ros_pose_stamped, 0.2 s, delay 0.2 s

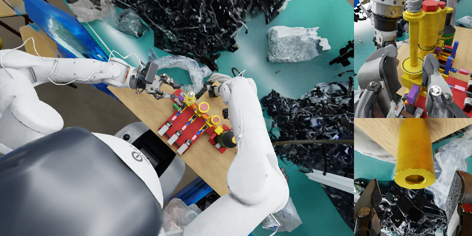R 517 -27 133, 14 22 -97, -85 53 0, 77. L 356 78 287, 44 -90 4, -90 -44 -2, 27. Camera 241 -31 985, 6 6 -100, 69 -73 0
right_pose: {position: {x: 0.5173, y: -0.0267, z: 0.1326}, orientation: {x: -0.480, y: 0.867, z: 0.064, w: 0.114}}
right_gripper: {position: 0.0773}
left_pose: {position: {x: 0.3556, y: 0.0781, z: 0.2870}, orientation: {x: 0.586, y: -0.373, z: 0.613, w: 0.376}}
left_gripper: {position: 0.0266}

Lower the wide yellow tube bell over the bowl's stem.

right_pose: {position: {x: 0.5161, y: -0.0292, z: 0.1317}, orientation: {x: -0.485, y: 0.864, z: 0.065, w: 0.115}}
right_gripper: {position: 0.0767}
left_pose: {position: {x: 0.3556, y: 0.0781, z: 0.2869}, orientation: {x: 0.586, y: -0.374, z: 0.613, w: 0.376}}
left_gripper: {position: 0.0278}
